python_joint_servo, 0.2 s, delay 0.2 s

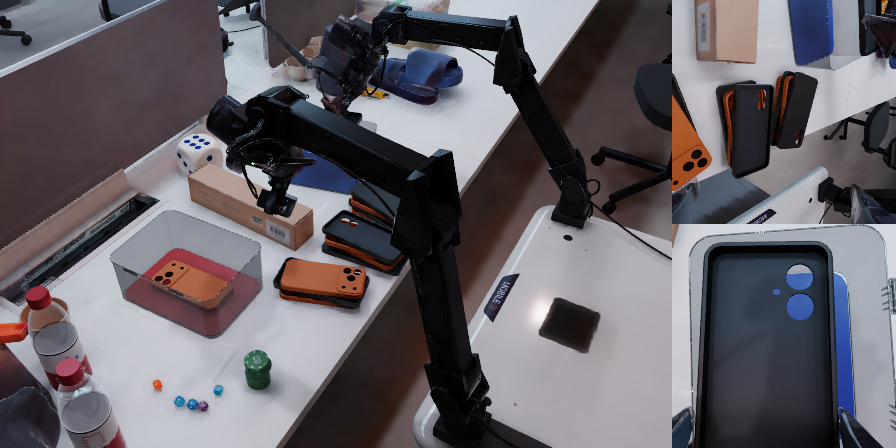R joints 13 125 124 -61 -1 2, 521 -177 159, 43 14 -89, 20 -98 -5, 81. L joints -5 104 110 -78 41 -16, 378 156 253, 15 -69 -71, 3 -71 70, 87. Camera -120 866 853, 40 -66 -63, -85 -52 0
right.servo_j([0.224, 2.174, 2.169, -1.067, -0.021, 0.042])
right.gripper.move(0.081)
left.servo_j([-0.084, 1.811, 1.928, -1.357, 0.722, -0.286])
left.gripper.move(0.087)

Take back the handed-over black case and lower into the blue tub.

right.servo_j([0.211, 2.215, 2.241, -1.116, -0.009, 0.007])
right.gripper.move(0.068)
left.servo_j([-0.085, 1.815, 1.933, -1.375, 0.733, -0.277])
left.gripper.move(0.089)
